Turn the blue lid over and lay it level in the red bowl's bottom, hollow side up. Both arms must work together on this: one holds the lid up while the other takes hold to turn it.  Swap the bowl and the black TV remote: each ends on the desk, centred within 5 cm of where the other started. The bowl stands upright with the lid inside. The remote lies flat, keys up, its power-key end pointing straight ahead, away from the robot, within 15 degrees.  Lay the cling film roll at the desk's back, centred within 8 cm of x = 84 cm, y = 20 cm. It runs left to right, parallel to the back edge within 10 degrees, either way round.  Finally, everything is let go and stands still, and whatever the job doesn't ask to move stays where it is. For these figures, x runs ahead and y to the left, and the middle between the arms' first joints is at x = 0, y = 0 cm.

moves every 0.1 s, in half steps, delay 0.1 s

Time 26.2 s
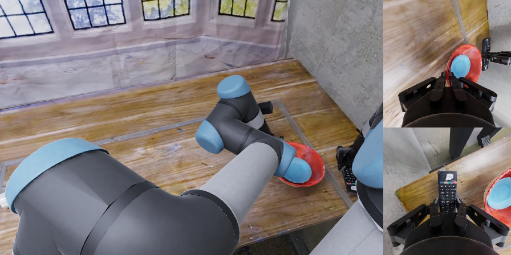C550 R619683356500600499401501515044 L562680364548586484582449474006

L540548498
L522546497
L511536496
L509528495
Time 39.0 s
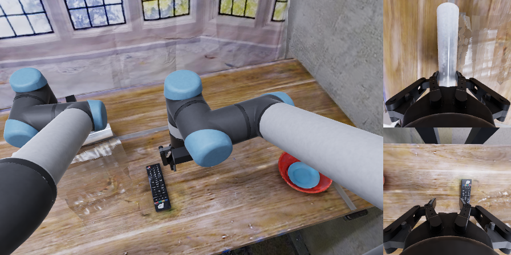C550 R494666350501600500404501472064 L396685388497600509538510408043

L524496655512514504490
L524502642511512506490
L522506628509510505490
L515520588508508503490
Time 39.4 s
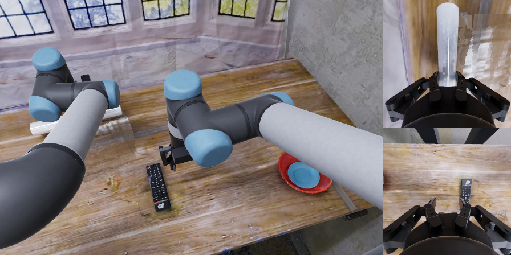C550 R494666350501600500404501472064 L399686415494598517531518407043

L512530560506506502490
L507536523
L507530513
L505518504
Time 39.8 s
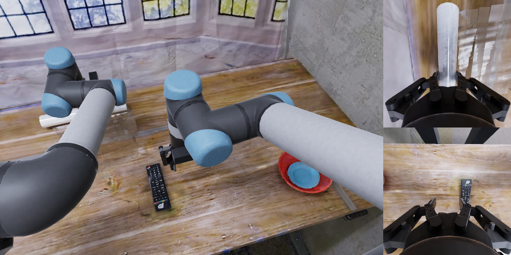C550 R494666350501600500404501472064 L400691424494598520528521406043

L505512504
L503504502
L503500502
L503498502500502500519
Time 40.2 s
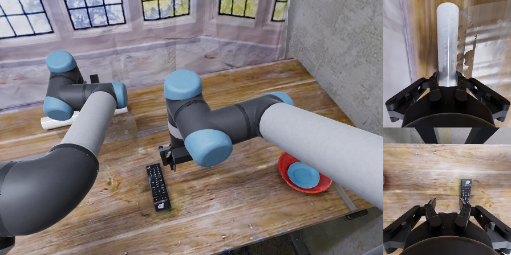C550 R494666350501600500404501472064 L400694424494598520528521406043

L503498502500502500519
L503498502500500500519
L503498502500500500512
L503498502
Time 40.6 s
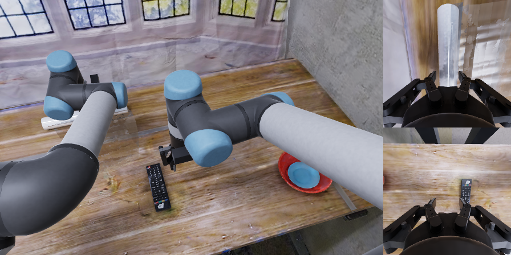C550 R494666350501600500404501472064 L400693425494598520528521406062

hold
hold
hold
hold
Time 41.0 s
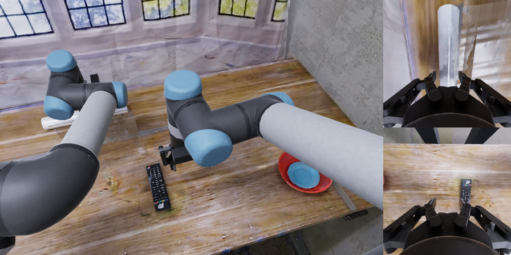C550 R494666350501600500404501472064 L400693425494598520528521406062

hold
hold
L501498498
hold
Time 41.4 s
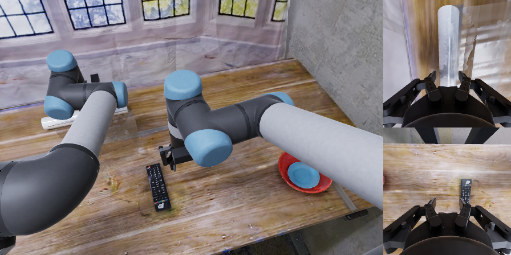C550 R494666350501600500404501472064 L401693425494598520528521406062

L502474494
L505450491
L509420482
L513408477
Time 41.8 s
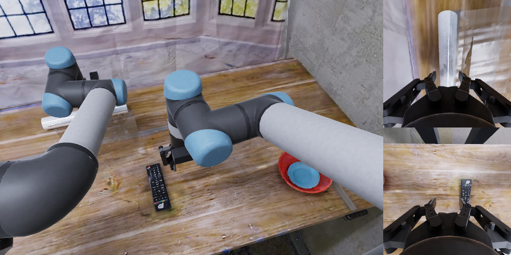C550 R494666350501600500404501472064 L401689424494598520528520406062

L531402461
L545404449
L554412441
L551418444
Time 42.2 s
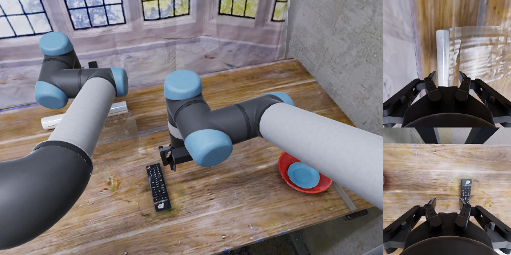C550 R494666350501600500404501472064 L407673416494598519528520406062

L535446461
L520464478
L505484494
L502488494
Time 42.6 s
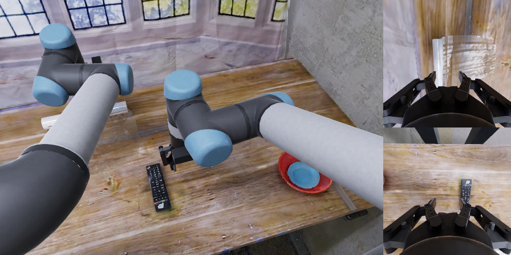C550 R494666350501600500404501472064 L413665410494598520528520406062

L498492499
L498492499
L498492499
L498494499
L498494499
L498494499
L498494499
L498494499
L498492499
L500492500
L500494500
hold
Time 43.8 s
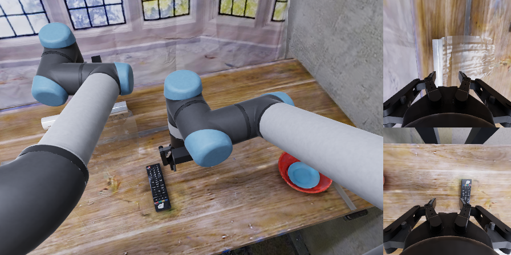C550 R494666350501600500404501472064 L413664410494598520528521406062

hold
hold
hold
hold
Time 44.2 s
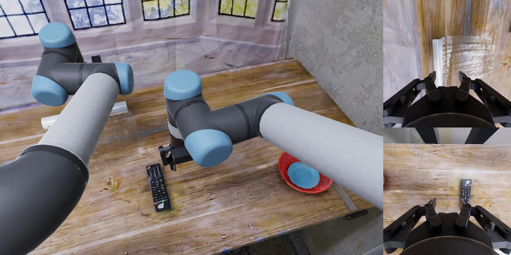C550 R494666350501600500404501472064 L413664410494598520528521406062

hold
hold
hold
hold
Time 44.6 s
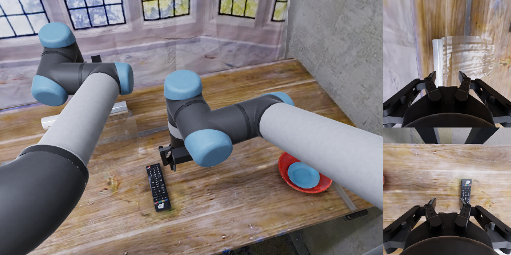C550 R494666350501600500404501472064 L413664410494598520528521406062

hold
hold
hold
hold
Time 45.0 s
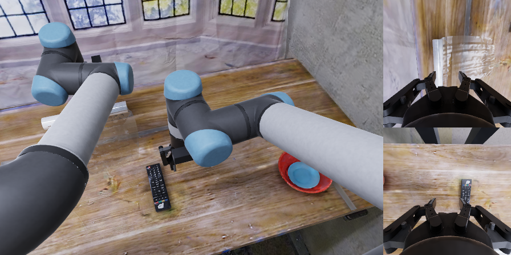C550 R494666350501600500404501472064 L413664410494598520528521406062

done
